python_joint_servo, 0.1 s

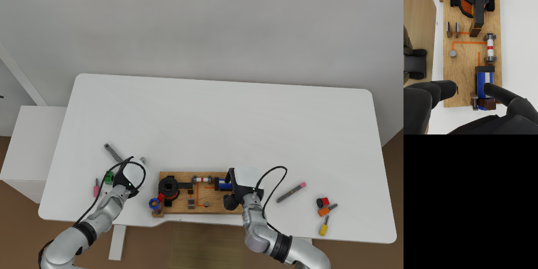R joints -32 -56 48 -37 8 69 3, 347 -110 140, 15 36 -92, 99 -3 15, 33, tips -11 87 192, -12 137 196, -17 98 120, -37 101 116, -58 103 121. L joints -68 74 -104 -3 38 13 -4, 394 206 82, 37 32 -87, 70 -71 4, 23, tips -6 85 197, -5 123 201, 5 92 124, 26 97 121, 46 101 126. Camera -3 -30 1193, 45 0 -89, 0 -100 0
right.servo_j([-0.564, -0.982, 0.842, -0.647, 0.136, 1.206, 0.055])
right.gripper.move(0.033)
right.move_thumb(-0.011, 0.087, 0.192)
right.move_index(-0.012, 0.137, 0.196)
right.move_middle(-0.017, 0.098, 0.120)
right.move_ring(-0.037, 0.101, 0.116)
right.move_little(-0.058, 0.103, 0.121)
left.servo_j([-1.189, 1.285, -1.816, -0.060, 0.657, 0.233, -0.077])
left.gripper.move(0.023)
left.move_thumb(-0.006, 0.085, 0.197)
left.move_index(-0.005, 0.123, 0.201)
left.move_middle(0.005, 0.092, 0.124)
left.move_ring(0.026, 0.097, 0.121)
left.move_little(0.046, 0.101, 0.126)

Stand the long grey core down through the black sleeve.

right.servo_j([-0.599, -1.072, 0.920, -0.731, 0.083, 1.302, 0.051])
right.gripper.move(0.040)
left.servo_j([-1.218, 1.167, -1.838, 0.170, 0.670, 0.047, 0.011])
left.gripper.move(0.030)
left.move_index(-0.005, 0.122, 0.200)
